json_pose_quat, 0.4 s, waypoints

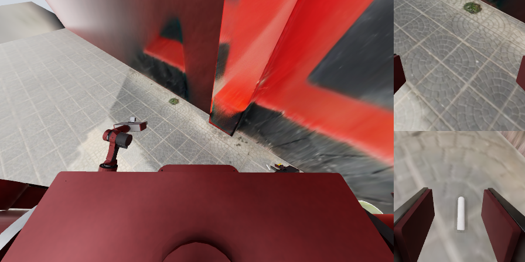R 354 -671 89, 66 25 -71, 36 -93 0, 38. L 566 423 449, 74 2 -67, 2 -100 0, 92. Base. Camera 96 -1 1086, 53 1 -84, 1 -100 -1
{"right": {"position": [0.354, -0.671, 0.089], "rotation": [0.069, -0.909, -0.167, -0.375], "gripper": 0.038}, "left": {"position": [0.566, 0.423, 0.449], "rotation": [0.005, -0.913, -0.011, -0.408], "gripper": 0.092}, "base": [0.000, 0.000, 0.000]}

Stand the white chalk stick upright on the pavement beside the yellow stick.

{"right": {"position": [0.352, -0.672, 0.065], "rotation": [0.068, -0.909, -0.169, -0.374]}, "left": {"rotation": [0.004, -0.913, -0.010, -0.407]}, "base": [0.000, 0.000, -0.001]}
